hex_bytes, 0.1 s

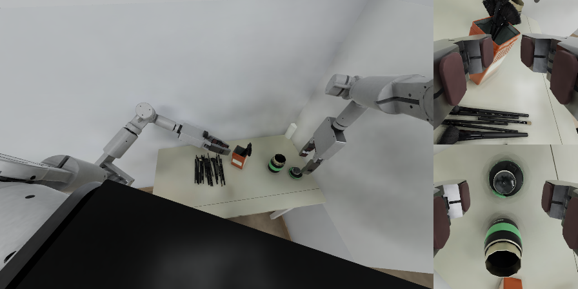R 487 702 397, 0 100 -1, -29 -1 -96, 101. L 58 663 462, 88 45 -13, 8 -42 -91, 46. Base. Head 18 53. Camera 833, -1 80 60, 100 1 0

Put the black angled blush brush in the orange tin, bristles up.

80080080080080080000079C8087E988E7036CC935800800800800800
